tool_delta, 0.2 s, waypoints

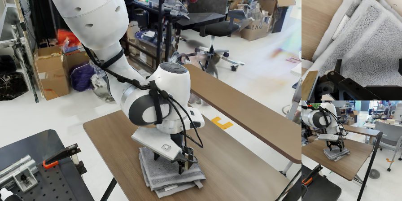R 56 607 526, 0 100 -1, -80 1 60, 88. Camera 630, 0 56 83, 100 0 0

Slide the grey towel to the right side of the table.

R496490512499499503500
